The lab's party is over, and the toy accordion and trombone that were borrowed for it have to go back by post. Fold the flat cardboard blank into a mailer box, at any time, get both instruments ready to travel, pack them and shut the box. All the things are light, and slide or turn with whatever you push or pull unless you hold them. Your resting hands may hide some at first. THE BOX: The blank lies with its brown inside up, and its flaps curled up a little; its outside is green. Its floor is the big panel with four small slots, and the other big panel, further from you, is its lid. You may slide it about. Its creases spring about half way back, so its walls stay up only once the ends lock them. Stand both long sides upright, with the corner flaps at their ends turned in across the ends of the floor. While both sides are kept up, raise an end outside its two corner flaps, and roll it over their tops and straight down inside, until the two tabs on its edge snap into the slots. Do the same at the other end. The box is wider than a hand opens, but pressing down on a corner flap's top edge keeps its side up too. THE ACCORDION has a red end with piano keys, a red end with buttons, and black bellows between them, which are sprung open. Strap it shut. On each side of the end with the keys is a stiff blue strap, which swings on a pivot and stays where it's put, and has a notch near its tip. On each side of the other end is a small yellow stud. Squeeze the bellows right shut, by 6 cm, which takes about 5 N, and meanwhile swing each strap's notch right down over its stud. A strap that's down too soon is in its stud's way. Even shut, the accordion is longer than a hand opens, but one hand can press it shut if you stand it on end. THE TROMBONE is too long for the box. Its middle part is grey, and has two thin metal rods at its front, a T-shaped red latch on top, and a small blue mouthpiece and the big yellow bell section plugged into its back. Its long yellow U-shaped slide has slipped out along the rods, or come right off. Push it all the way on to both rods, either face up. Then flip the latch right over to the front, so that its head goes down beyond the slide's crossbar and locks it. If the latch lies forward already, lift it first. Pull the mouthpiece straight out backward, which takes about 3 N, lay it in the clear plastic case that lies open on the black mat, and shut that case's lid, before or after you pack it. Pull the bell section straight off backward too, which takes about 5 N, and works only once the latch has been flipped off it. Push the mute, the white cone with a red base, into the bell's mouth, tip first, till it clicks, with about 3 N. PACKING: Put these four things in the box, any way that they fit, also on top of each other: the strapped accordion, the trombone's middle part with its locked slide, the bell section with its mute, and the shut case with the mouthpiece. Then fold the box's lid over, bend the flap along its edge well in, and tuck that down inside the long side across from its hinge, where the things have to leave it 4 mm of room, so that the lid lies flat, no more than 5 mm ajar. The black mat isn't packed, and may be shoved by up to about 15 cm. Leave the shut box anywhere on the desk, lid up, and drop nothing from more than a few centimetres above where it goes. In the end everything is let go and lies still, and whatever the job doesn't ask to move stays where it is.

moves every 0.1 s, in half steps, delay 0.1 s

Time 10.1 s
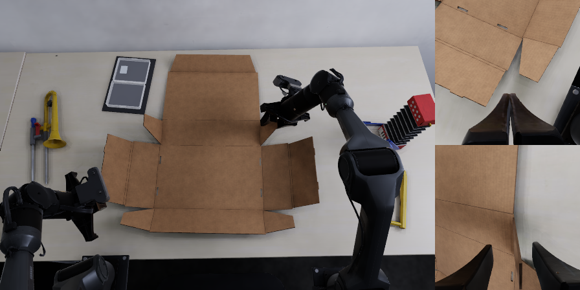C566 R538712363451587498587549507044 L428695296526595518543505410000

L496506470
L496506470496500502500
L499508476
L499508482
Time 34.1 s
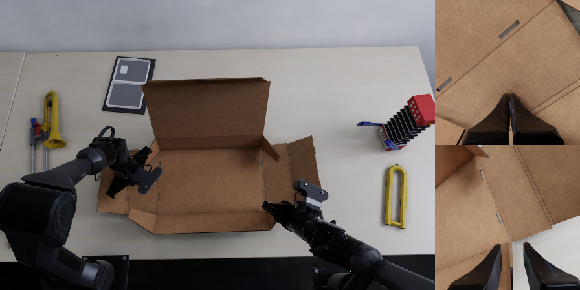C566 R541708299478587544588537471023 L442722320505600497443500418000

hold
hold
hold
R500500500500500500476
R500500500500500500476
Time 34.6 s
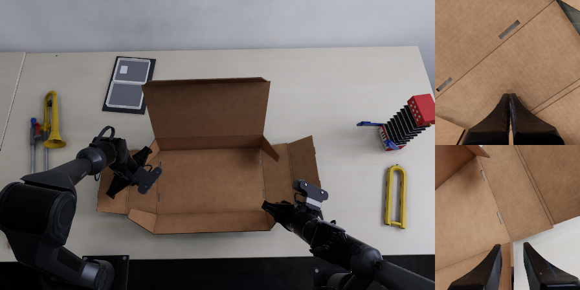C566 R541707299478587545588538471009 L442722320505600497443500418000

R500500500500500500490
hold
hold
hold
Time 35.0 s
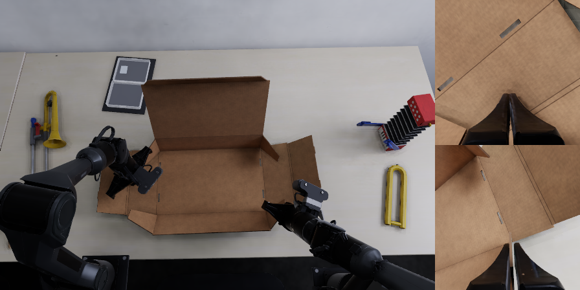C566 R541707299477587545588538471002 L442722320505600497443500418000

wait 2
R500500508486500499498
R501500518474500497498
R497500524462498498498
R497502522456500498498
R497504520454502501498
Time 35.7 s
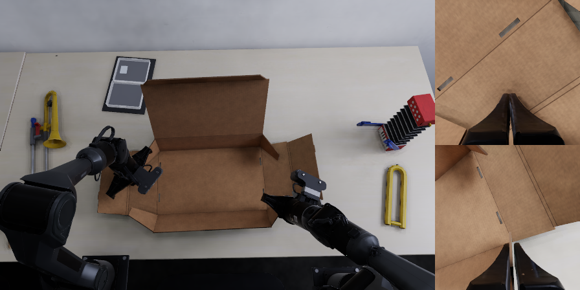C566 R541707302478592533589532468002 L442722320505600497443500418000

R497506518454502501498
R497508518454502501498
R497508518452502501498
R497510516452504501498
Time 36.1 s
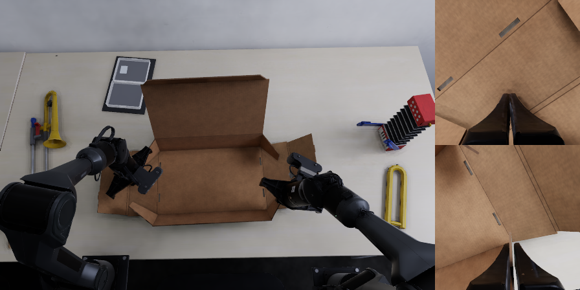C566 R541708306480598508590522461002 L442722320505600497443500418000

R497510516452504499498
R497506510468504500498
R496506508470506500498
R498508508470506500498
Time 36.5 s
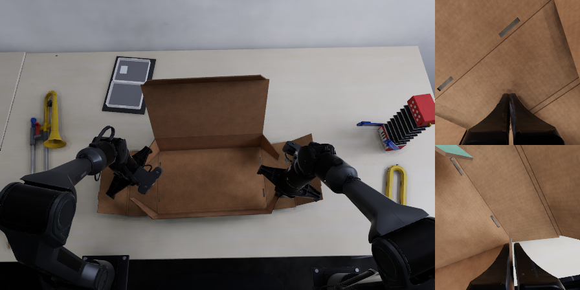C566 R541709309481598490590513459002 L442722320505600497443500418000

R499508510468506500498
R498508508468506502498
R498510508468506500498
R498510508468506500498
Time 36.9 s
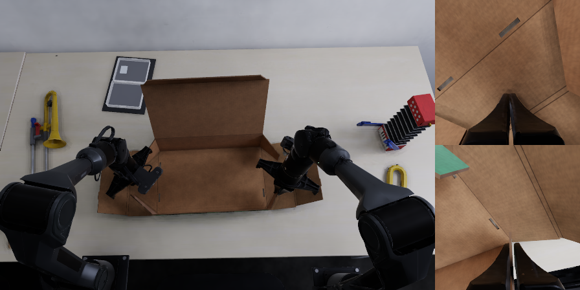C566 R541710311482595477590507457002 L442722320505600497443500418000

R498506504476506499498
R498504500484506501498
R498502498490506501498
R498500496492506500498
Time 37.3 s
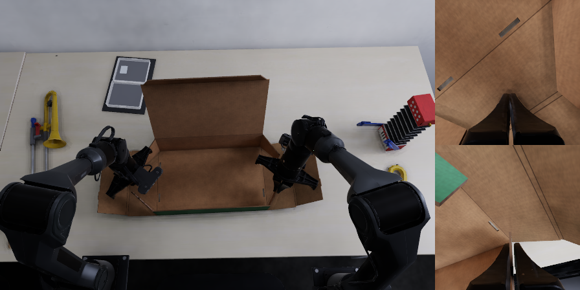C566 R541711312482593468590503457002 L442722320505600497443500418000

R498500496492506500498
R498500496494506500498
R498500496494506500498
hold
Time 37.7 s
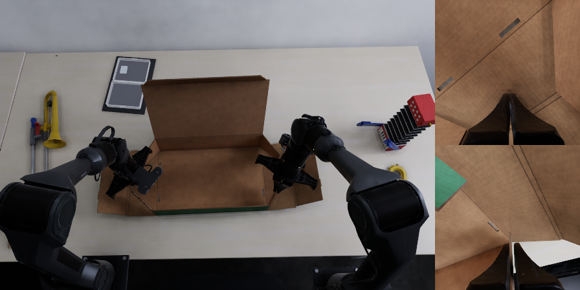C566 R541711312482592467590502456002 L442722320505600497443500418000

hold
hold
hold
hold
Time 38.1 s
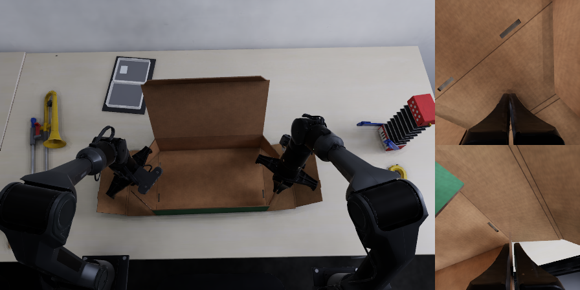C566 R541712312481592465589501454002 L442722320505600497443500418000

L506500500498486500500
L512500499498470500500
L518500499496456500500
L522500501496450500500
L524498501496448500500
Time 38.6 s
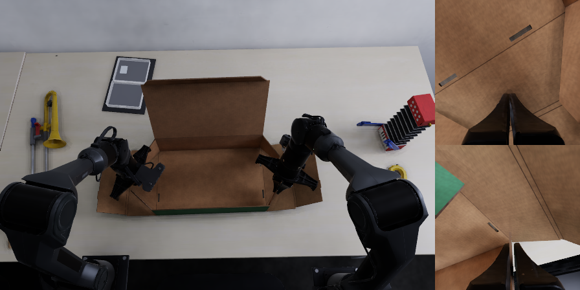C566 R540711312481592465589501454002 L443722320505600497457499410000

L524500499496448500500
L522502497496452500500
L520504497496458500500
L516510495496472500500
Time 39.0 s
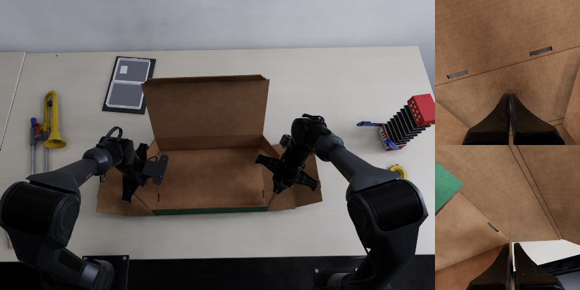C566 R540711312481592465589501454002 L446721320505600497483498401000

L512514495498486500500
L510518495
L508522494
L506520494
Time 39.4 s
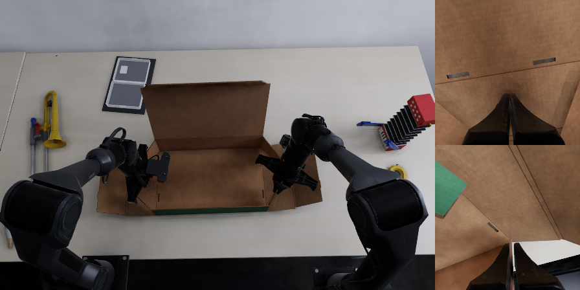C566 R540711312481592465589501454002 L447723319505600497491497400000

L506516492
L504514492
L503514490
L503512490
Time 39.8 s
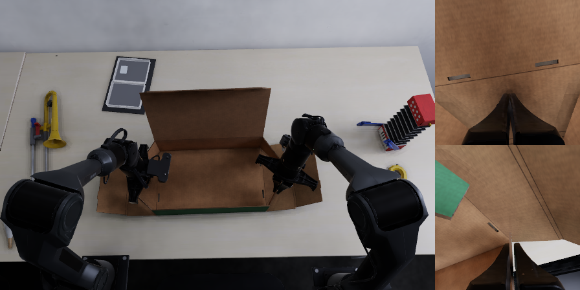C566 R540711312481592465589501454002 L448723320505600498491498400000

L503514490
L503514490
L503512490
R502470506514500507514 L501518484494500502500
R503440510527500515510 L499522480492500502500
R503444510527498515505 L499522480492500502500
R511446509531496514500 L499522480492500502500
R521444511535494514500 L499522480492500502500
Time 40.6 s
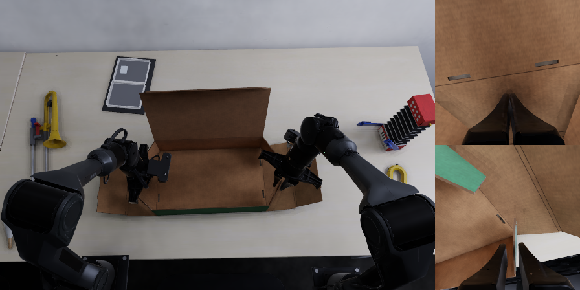C566 R541703313474594477588513455012 L448723320505600498492498400000

R543448516539486510500 L499522480492500502500
R559456521540480506500 L499522480492500502500
R575474522540474502500 L499522480492500502500
R583484521538470496500 L499522480492500502500
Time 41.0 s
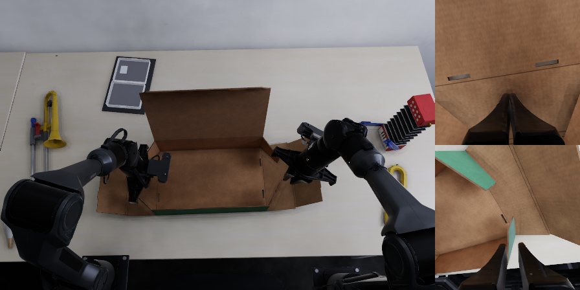C566 R549694316469595493590527466012 L448723320505600498492498400000

R565494516530476494500 L499522480492500502500
R567494516530476492500 L499522480492500502500
R577494518532474492500 L499522480492500502500
R565494514528478492500 L499522480492500502500
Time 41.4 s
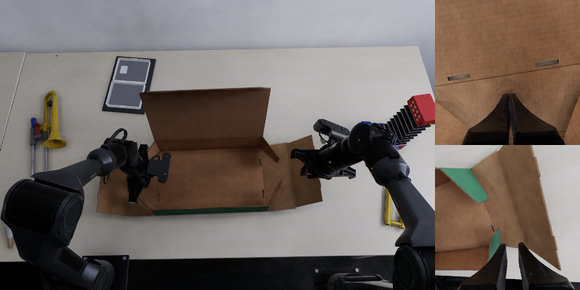C566 R558693319469595503593531480012 L448723320505600498492498400000

R565500514528476492500 L499522480492500502500
R569504516530476494500 L499522480492500502500
R561524515526478495500 L499522480492500502500
R545540514522482497500 L499522480492500502500
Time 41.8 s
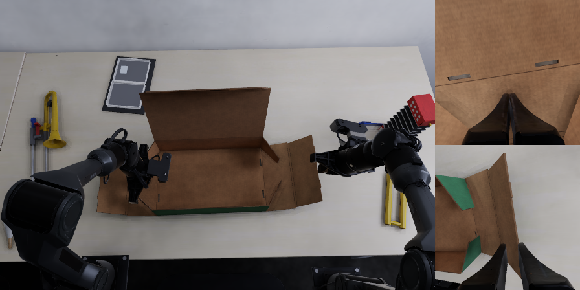C566 R569693321470595513595530496012 L448723320505600498492498400000

R522562507514490499500 L499522480492500502500
R506578504508494502500 L499522480492500502500
R484566501502498508500 L499522480492500502500
R468546500501498514500 L499522480492500502500
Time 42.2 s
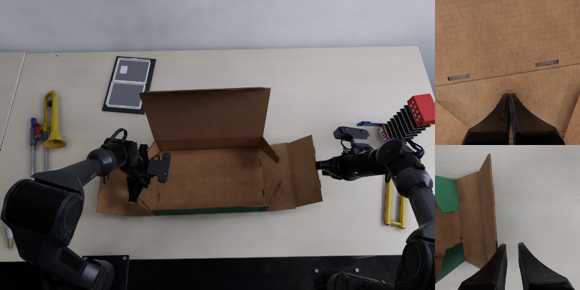C566 R572702322468593518595532503012 L448723320505600498492498400000

R454526499501498522500 L499522480492500502500
R444518497501498524500 L499522480492500502500
R440522493499498526500 L499520480492500502500
R435526492497498526500 L499522480492500502500
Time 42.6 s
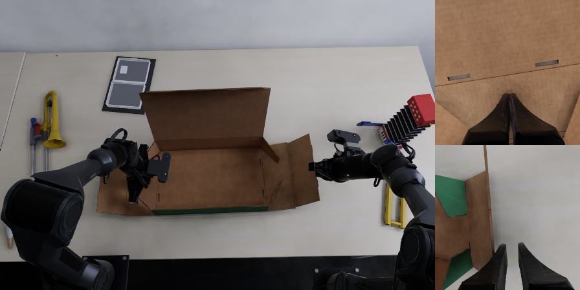C566 R566706323457588519590543503012 L448723320505600498492498400000

R435522490497498526500 L499522480492500502500
R437512491499498526500 L499520480492500502500
R445498491499496522500 L499522480492500502500
R453486489499496520500 L499522480492500502500
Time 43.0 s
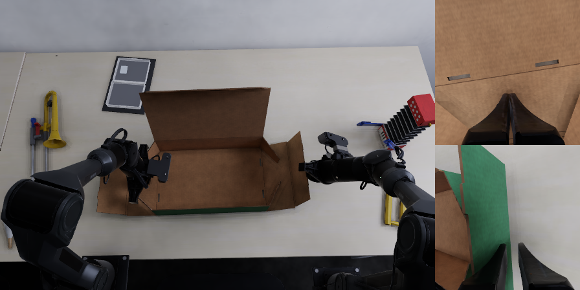C566 R557708323445581520583556502012 L448723320505600498492498400000

R459482484497496516500 L499520480492500502500
R469488484497494512500 L499522480492500502500
R471488484497494510500 L499522480492500502500
R471488484498494508500 L499522480492500502500
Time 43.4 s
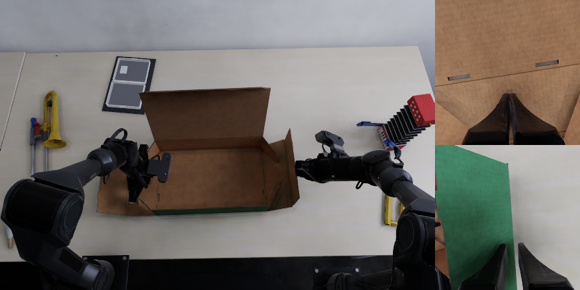C566 R552706324439577520578562501012 L448723320505600498492498400000

R471488484498494508500 L499520480492500502500
R471488486498494506500 L499522480492500502500
R473488485498494506500 L499522480492500502500
R473488485498496506500 L499520480492500502500
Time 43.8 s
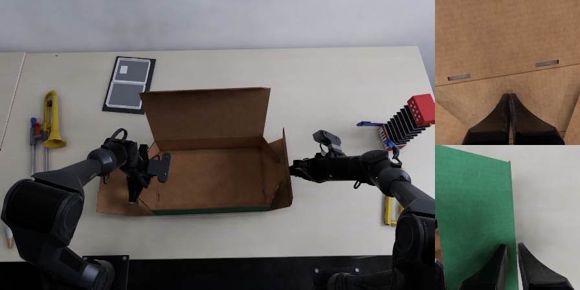C566 R550705323437575520577564502012 L448723320505600498492498400000

R475488485498496506500 L499522480492500502500
R479492485498496506500 L499522480492500502500
R483494485498496504500 L499520480492500502500
R485496485498496504500 L499520480492500502500
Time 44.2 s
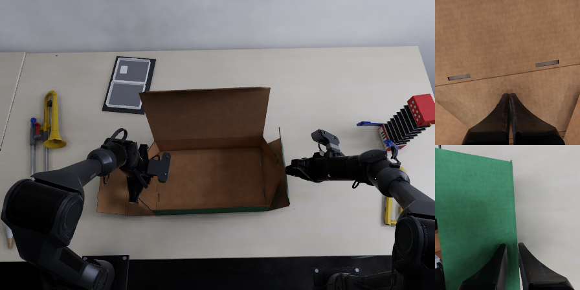C566 R548704323436574520576565502012 L448723320505600498492498400000

R487496485498494502500 L499522480492500502500
R487496485498494502500 L499522480492500502500
R487498487 L499520480492500502500
R491500488 L499520480492500502500
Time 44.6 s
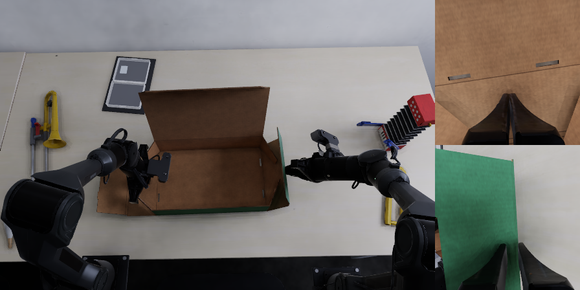C566 R547703323435573519575566503012 L448723320505600498492498400000

R495502490 L499522480492502502500
R498502494 L499522480492502502500
L499520480492500502500
L499520480492500502500
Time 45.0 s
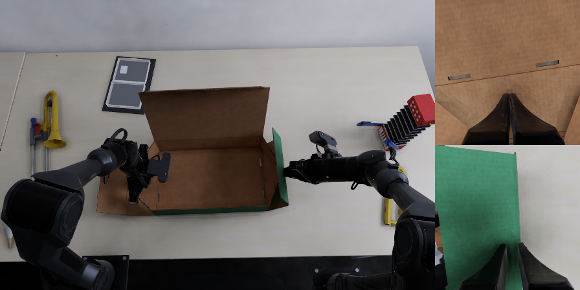C566 R546703322434573518575567503012 L448723320505600498492498400000

L499520480492500502500
R498512502498498508540 L499520480492500502500
R496522504499498518540 L501520482492500502500
R482522505501498516527 L499520482492502502500
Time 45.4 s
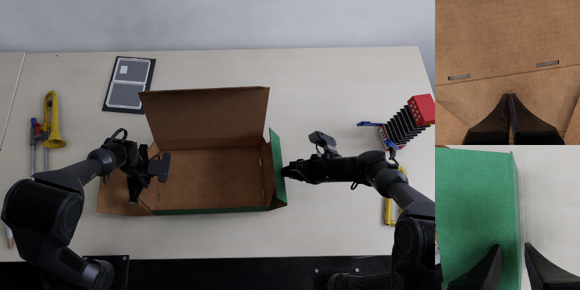C566 R546704321432572517573568503036 L448723320505600498492498400000

R468516506501500510508 L499520482492502502500
R462512504502500498500 L499520482494502502500
R460512504501502490500 L501520482494500502500
R464512504501504478500 L499520482492500502500
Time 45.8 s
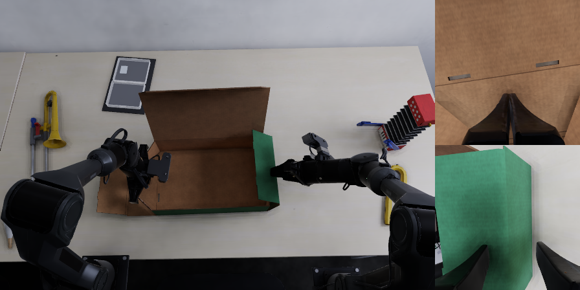C566 R540705321428568515569572504053 L448723320505600498492498400000

R466504506502504472500 L499520482492500502500
R470502508504504464500 L499520482492500502500
R475502511506504458500 L499520482492500502500
R479504517507504454500 L499520482492500502500
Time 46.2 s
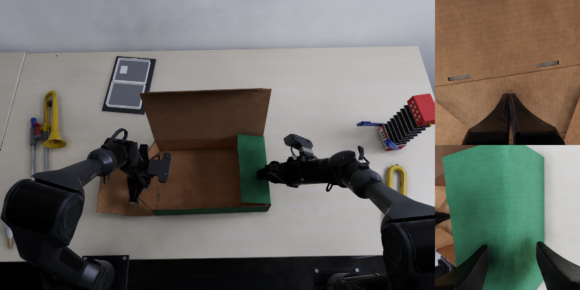C566 R532705320438577515578562504053 L448723320505600498492498400000

R481504519509504451500 L499520482492500502500
R487506523511506451500 L499520482494500502500
R491506527513506451500 L499520482494500502500
R493506526511504453500 L499520482492500502500
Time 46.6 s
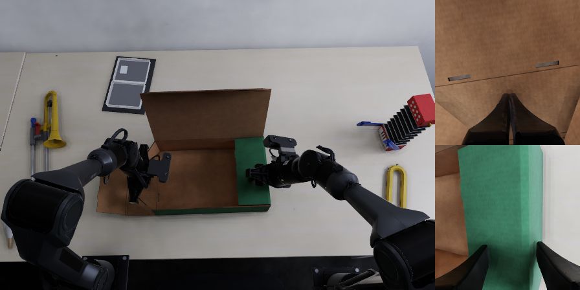C566 R528707318465592515593535506054 L448723320505600498492498400000

R493510524512504455500 L499520482492500502500
R497516522510504459500 L499520482492500502500
R499522524510504461500 L499520482492500502500
R505528524508502471500 L499520482492500502500
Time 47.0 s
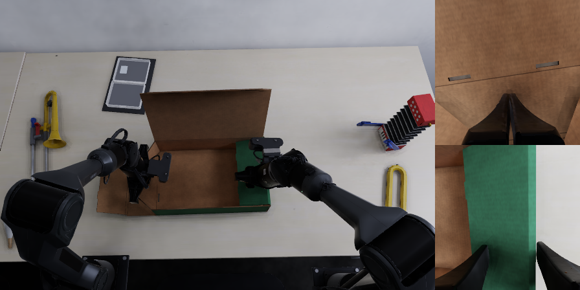C566 R528709319486598517599513506054 L448723320505600498492498400000

R509528522507502480500 L499520482492500502500
R509524522505502488500 L499520482492500502500
R509518520504502494500 L499520482492500502500
R511512521 L499520482492500502500
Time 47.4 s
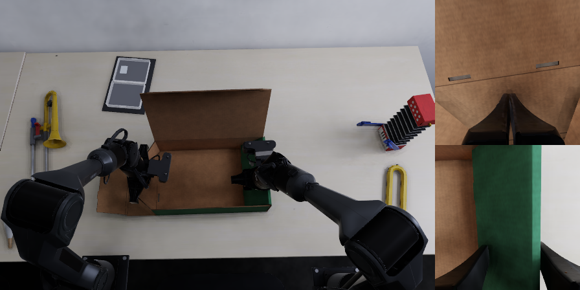C566 R529713319498598519600500507054 L448723320505600498492498400000

R513510521 L499520482494500502500
R517512519 L499520482494500502500
R519514519 L499520482492500502500
R517512519 L499520482492500502500
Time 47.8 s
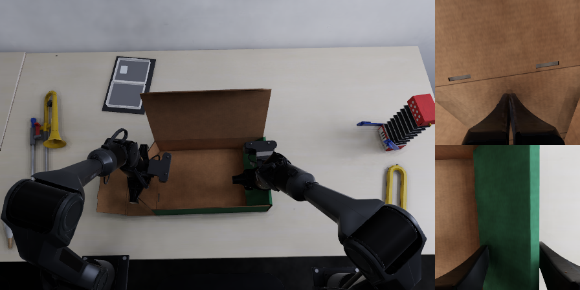C566 R530714319499598519600500506054 L448723320505600498492498400000

R513508519 L499520482492500502500
R511506517 L499520482492500502500
R511506517 L499518482492500502500
R509506518 L499520482492500502500
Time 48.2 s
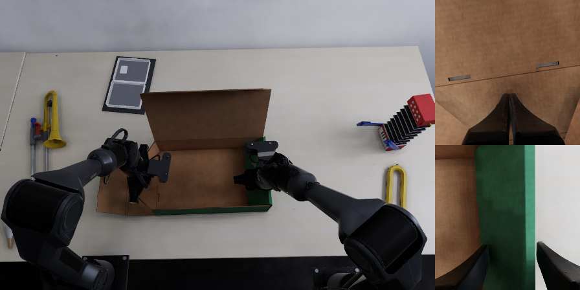C566 R531715319499598519600500506054 L448723320505600498492498400000

R511506517 L499520482492500502500
R507504516 L499520482494502502500
R503502512 L499520482494502502500
R500500506 L499520482492502502500
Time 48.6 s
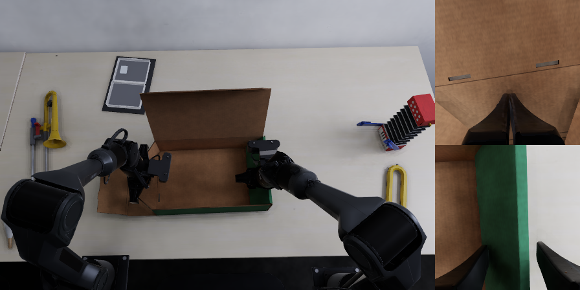C566 R532715321499598519600500506054 L448723320505600498492498400000

R498500504 L499520482492502502500
L497520482492502502500
L497520482492502502500
L499520482492500502500
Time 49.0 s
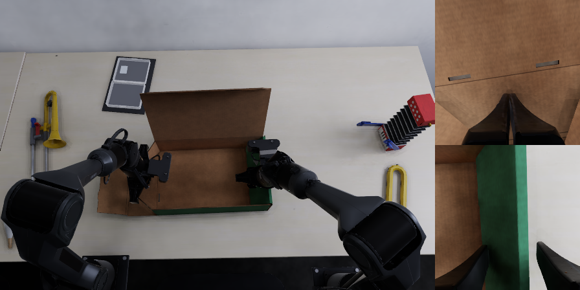C566 R532716321499598520600500506054 L448723320505600498492498400000

L499520482492500502500
R500502500500500500492 L499520482492500502500
R500504500500500500492 L499520482492502502500
R500506500500500498485 L499520482492502502500
R502506500500500498485 L499520482494502502500
R502504498500500498485 L497520482494502502500
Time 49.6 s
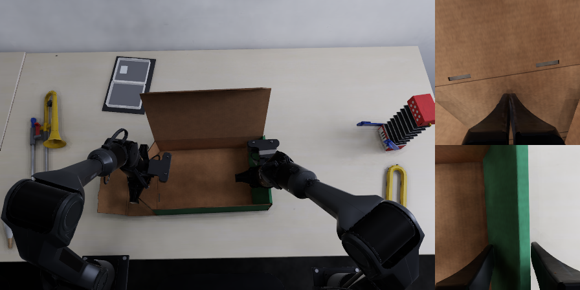C566 R532717322499598520600500507035 L448723320505600498493498400000

R500502498500502500485 L497520482492502502500
R500502496500502500485 L497520482492502502500
R500500494500500500485 L497518482492500502500
R496500494500500500488 L497520482492500502500
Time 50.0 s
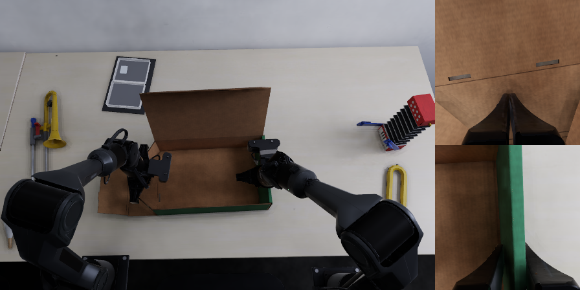C566 R533717322500598521600499506015 L448723320505600498493498400000

R494498496500500502490 L497520482492502502500
R494498496500500502491 L497520482494502502500
R492498496500500502493 L497518482492502502500
R492498496500500502494 L497518482492500502500
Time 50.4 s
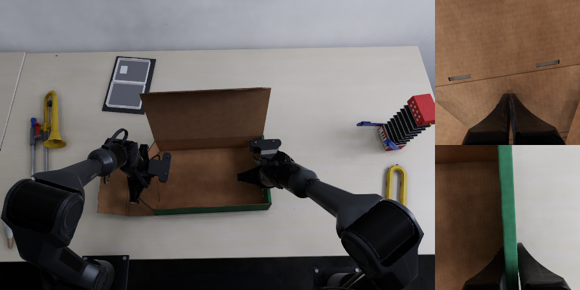C566 R534717322501598520600498505008 L448723320505600498493498400000

R492498496500500502495 L497520480492500502500
R492498498500498502495 L499520482494502502500
R494498498 L497518482494502502500
R494498498 L497518480492502502500
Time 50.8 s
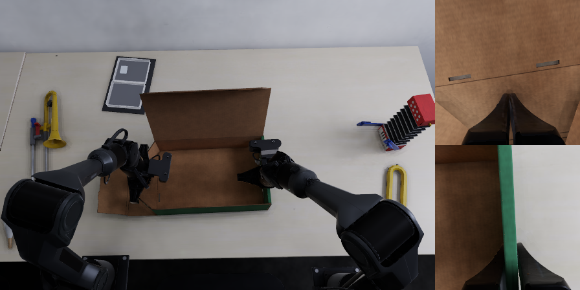C566 R534717322501598520600498505008 L448723320505600498493498400000

R498500500500500500490 L503508488494500500500
R500502500 L512496493496500500500
L498478492500488498500
L481460487500476496500
R504502502 L461444482502464496500
R506502502 L447438477502456494500
R506502502 L459454480500466496500
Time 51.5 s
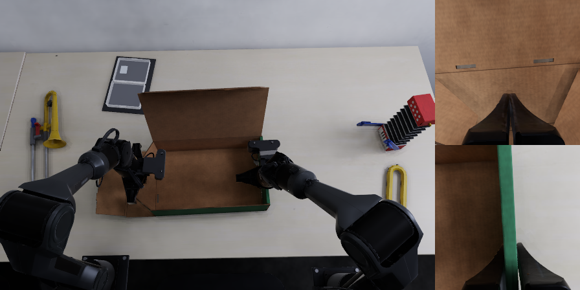C566 R533717322500598520600499505008 L444716318507600500508499400000

R506502504 L462466468500466496500
R506502502 L459470454500460496500
R506502502 L467480440500452498500
R504502502 L480490435500450498500
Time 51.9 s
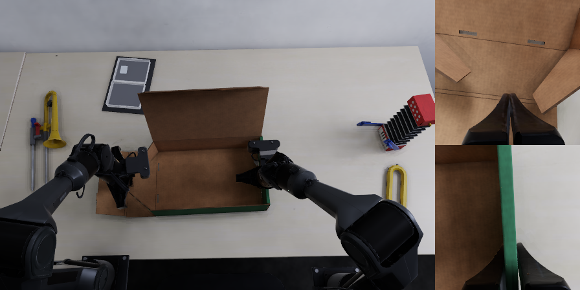C566 R533717322500598520600499505008 L438711313508600502525500403000

L519496449500450498500
L550496465500450500500
L566496494502450500500
L569496512502450500500
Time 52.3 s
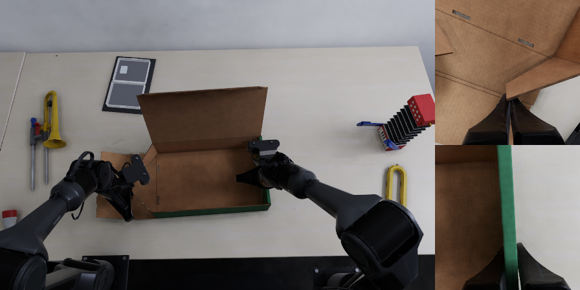C566 R533717322500598520600499507008 L441711305508600502551497414000

L564496533504450500500
L563494547506450500500
L525490547506450496500
L486484541505452490500
